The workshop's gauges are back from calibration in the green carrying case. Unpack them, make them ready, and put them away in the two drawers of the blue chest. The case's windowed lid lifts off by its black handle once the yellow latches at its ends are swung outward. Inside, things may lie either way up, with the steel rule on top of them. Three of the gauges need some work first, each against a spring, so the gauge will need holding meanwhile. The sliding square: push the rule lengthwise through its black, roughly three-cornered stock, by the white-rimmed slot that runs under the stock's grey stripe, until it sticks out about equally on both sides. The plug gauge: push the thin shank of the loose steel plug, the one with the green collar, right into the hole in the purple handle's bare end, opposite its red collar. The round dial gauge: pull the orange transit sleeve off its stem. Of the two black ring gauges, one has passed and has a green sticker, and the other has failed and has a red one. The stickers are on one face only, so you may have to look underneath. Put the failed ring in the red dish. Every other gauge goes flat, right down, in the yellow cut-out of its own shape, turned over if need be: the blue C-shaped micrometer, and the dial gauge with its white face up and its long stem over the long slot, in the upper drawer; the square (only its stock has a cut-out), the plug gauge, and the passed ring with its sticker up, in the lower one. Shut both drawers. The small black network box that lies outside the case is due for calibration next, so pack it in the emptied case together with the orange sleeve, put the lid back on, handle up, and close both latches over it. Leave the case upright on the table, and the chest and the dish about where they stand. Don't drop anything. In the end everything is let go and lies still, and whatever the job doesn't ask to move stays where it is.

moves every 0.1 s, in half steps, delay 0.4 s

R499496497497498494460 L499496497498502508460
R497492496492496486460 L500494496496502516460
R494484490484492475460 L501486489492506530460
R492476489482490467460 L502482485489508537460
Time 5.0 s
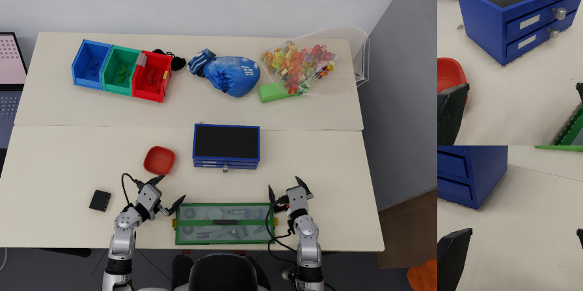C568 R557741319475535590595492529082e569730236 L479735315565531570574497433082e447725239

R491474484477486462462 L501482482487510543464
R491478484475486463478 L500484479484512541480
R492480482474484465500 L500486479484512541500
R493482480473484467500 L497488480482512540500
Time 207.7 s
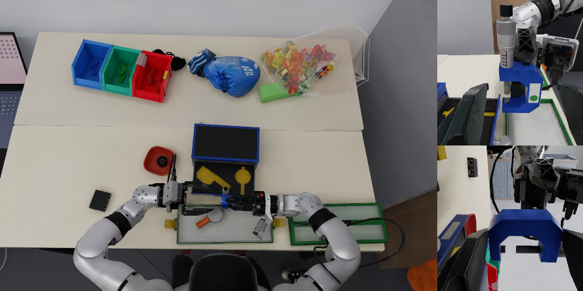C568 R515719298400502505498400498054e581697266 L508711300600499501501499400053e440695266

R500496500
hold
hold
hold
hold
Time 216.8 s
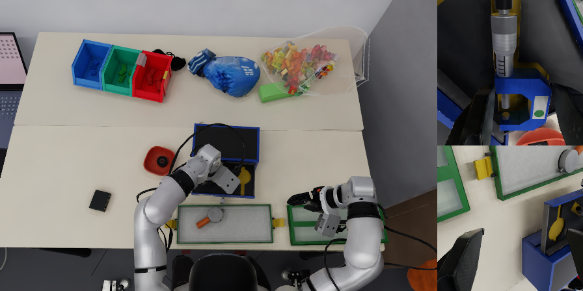C568 R565723298443582503419442509063e581672263 L504737322501600502441503419041e476681286

L500508496e504496500
L499508493
L499508493
L499508493
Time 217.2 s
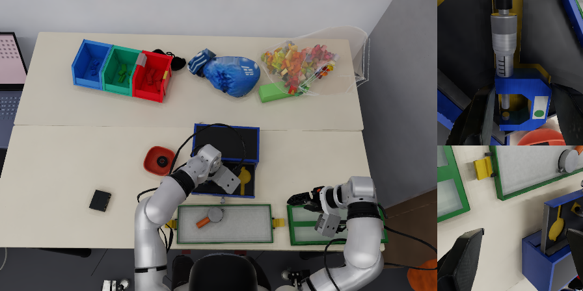C568 R565723298443582503419442509063e581672263 L504737322501600503440503420041e476681286

L499506493
L500506496
L500506496
L500506496
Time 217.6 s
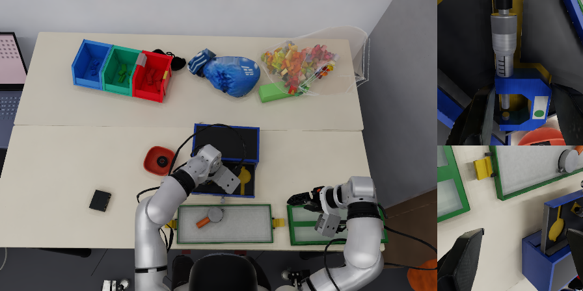C568 R565723298443582503419442509063e581672263 L504737322501600504441504420041e477680286

L500506496
L500506496
L500504496
L499502497
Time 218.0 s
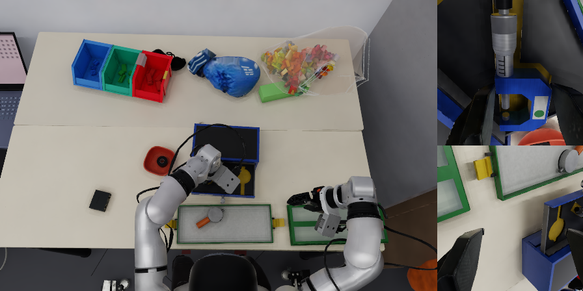C568 R565723298443582503419442509063e581672263 L504737322502600503441504420041e476680286

L500496500
L501492503
L501492498
L502492497498502499490
L502492497
L502492497
L501494498
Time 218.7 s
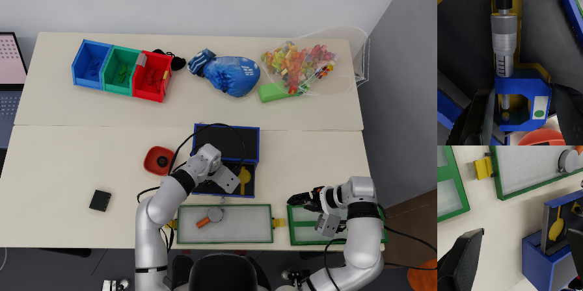C568 R565723298443582503419442509063e581672263 L504737322501600502440502420041e477680286

L502496501
L501498503
L501502503
L501504503
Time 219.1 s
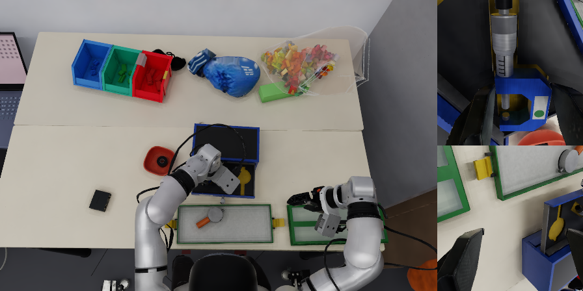C568 R565723298443582503419442509063e581672263 L504737321502600501439502420041e476680286

L500506504
L500502504
hold
hold
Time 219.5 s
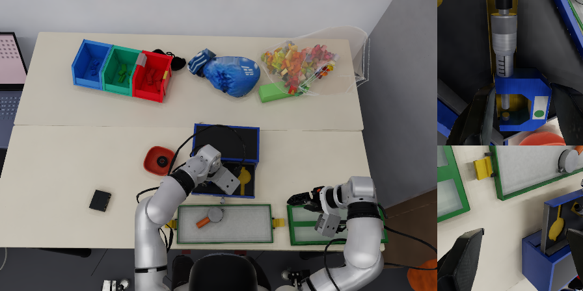C568 R565723298443582503419442509063e581672263 L504738321502600501440502420041e476681286

hold
L499502502500500500514
L499502502500500500510
L499496502500500500508
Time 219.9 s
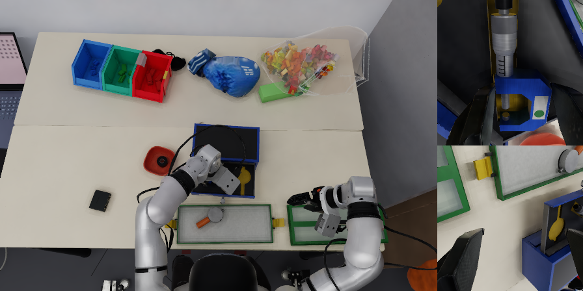C568 R565723298443582503419442509063e581672263 L504738321502600501440502420041e477681286

L501486503
L502466501503502499500
L503448499503504499500
L501454489501516498500
L504470480499528497500
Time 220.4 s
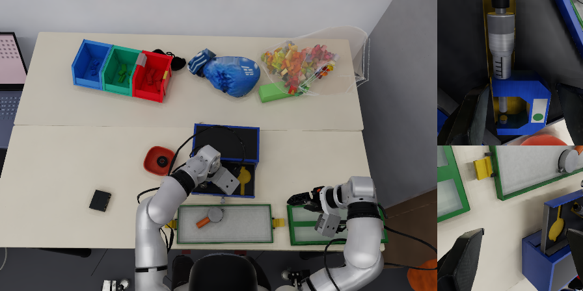C568 R565723298443582503419442509063e581672263 L504739321502600500440501420050e477681286

L504484472498540499500
L504490472500546500500
L501492473503548499500
L499492472503548499500
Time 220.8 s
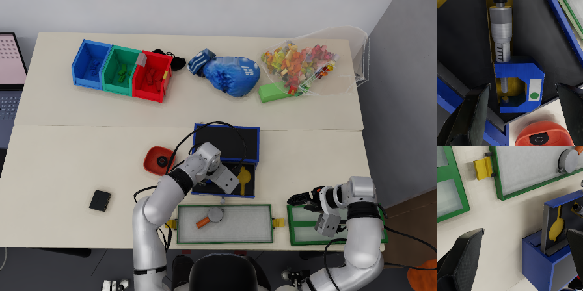C568 R565723298443582503419442509063e581672263 L504733321502600501436502423050e475678285

L502492471504548500478
L502494471504550500478
L500494470503550499487
L499494472502548501500
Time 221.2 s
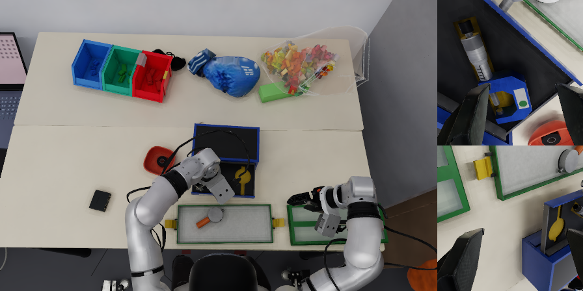C568 R565723298443582503419442509063e581672263 L503733316502600499419501441050e472676284

L500494470502548501500
L502494471503548499500
L499496472503548499500
L501494473503550499500
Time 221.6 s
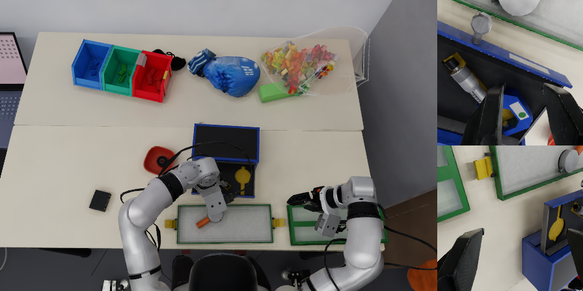C568 R565723298443582503419442509063e581672263 L503732310502600499406502465028e468674284

L503496474503550499500
L503498474504548497500
L502504476504548497500
L501508478503548499500
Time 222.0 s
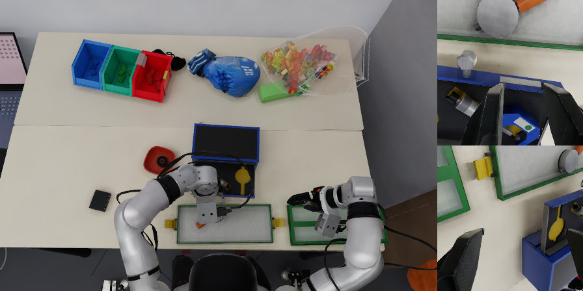C568 R565723298443582503419442509063e581672263 L502733305501600499400501492028e467673283

L500514479502550501500
L500516479503548499500
L500516479503548499500
L500516479503548499500
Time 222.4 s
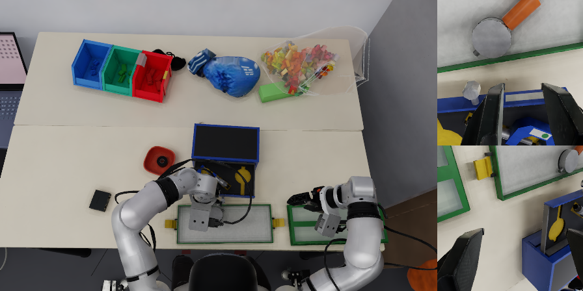C568 R565723298443582503419442509063e581672263 L502734300502600499403502523028e465674283

L501514482503548499500
L501516482503550499500
L501514482503546499500
L502512485503540499500
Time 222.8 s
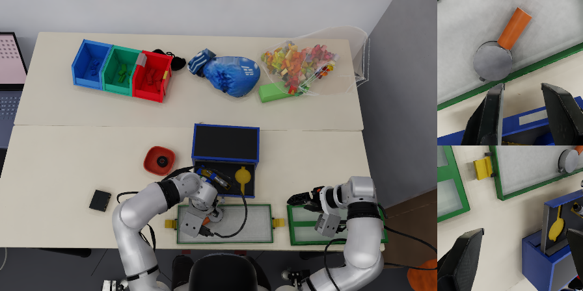C568 R565723298443582503419442509063e581672263 L501738297501600499412501548028e465676283

L502508488503534499500
L503508490503532499500
L501508489503532499500
L504508489503530499500
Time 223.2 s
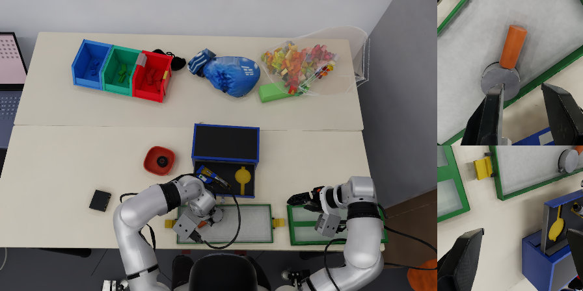C568 R565723298443582503419442509063e581672263 L501741294501600499425501566028e465678284

L503504490501524498500
L505500496501514498500
L503498499501508498500
L504498500
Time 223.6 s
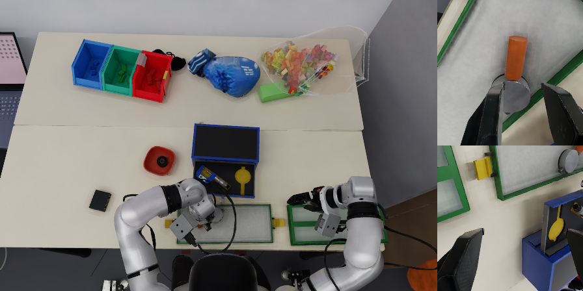C568 R565723298443582503419442509063e581672263 L500743292501600499438501579028e465681284

L505498498
L505496498
L505496498
L504498500
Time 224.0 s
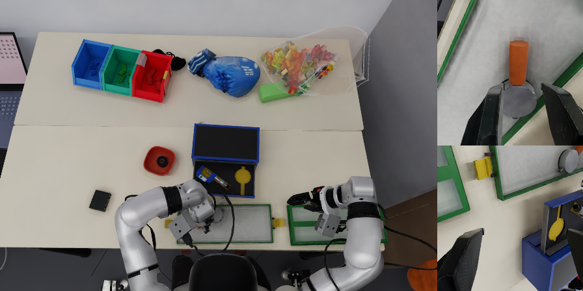C568 R565723298443582503419442509063e581672263 L500744291500600499444501583028e465682284

hold
hold
hold
hold
